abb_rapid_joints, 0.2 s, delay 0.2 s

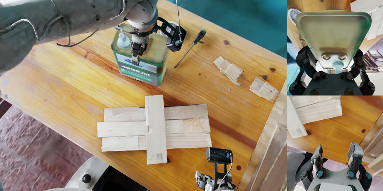R joints -31 -12 15 -138 -18 39 59, 297 -223 95, 32 14 -94, 39 -92 0, 85. L joints -27 -71 35 -59 -15 -48 -67, 535 179 213, 0 -1 -100, -98 -19 1, 116. Camera 242 2 878, 22 13 -97, 50 -86 0
T_ROB_R: MoveAbsJ [-31.4,-12.0,14.6,-138.2,-17.7,39.0,59.0], vmax, fine, tool0;
T_ROB_R: g_MoveTo 84.6;
T_ROB_L: MoveAbsJ [-27.0,-71.0,35.1,-59.2,-14.9,-47.6,-67.0], vmax, fine, tool0;
T_ROB_L: g_MoveTo 116.4;

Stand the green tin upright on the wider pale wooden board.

T_ROB_R: g_MoveTo 85.3;
T_ROB_L: MoveAbsJ [-30.5,-70.1,34.8,-68.0,-16.5,-41.0,-68.1], vmax, fine, tool0;
T_ROB_L: g_MoveTo 76.1;
